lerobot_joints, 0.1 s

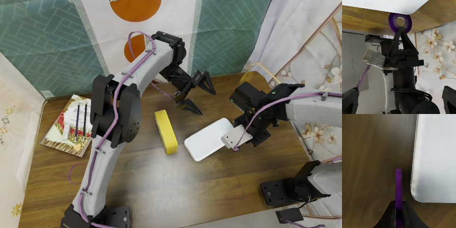R joints 31 84 44 -51 0 -82, 186 -199 64, 0 0 -100, 92 39 -1, 5. L joints -35 144 133 -90 63 -74, 290 -73 171, -58 -68 -45, 74 -67 6, 86. Camera 3 86 665, 47 -7 -88, -16 -99 0
{"right_j1.pos": 30.7, "right_j2.pos": 83.6, "right_j3.pos": 44.4, "right_j4.pos": -51.0, "right_j5.pos": 0.2, "right_j6.pos": -82.3, "right_grip.pos": 6, "left_j1.pos": -34.9, "left_j2.pos": 144.3, "left_j3.pos": 132.9, "left_j4.pos": -89.9, "left_j5.pos": 62.8, "left_j6.pos": -73.8, "left_grip.pos": 95}

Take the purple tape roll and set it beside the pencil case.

{"right_j1.pos": 30.6, "right_j2.pos": 83.3, "right_j3.pos": 44.7, "right_j4.pos": -51.5, "right_j5.pos": 0.1, "right_j6.pos": -82.5, "right_grip.pos": 0, "left_j1.pos": -34.9, "left_j2.pos": 144.3, "left_j3.pos": 132.9, "left_j4.pos": -89.9, "left_j5.pos": 62.8, "left_j6.pos": -73.8, "left_grip.pos": 96}
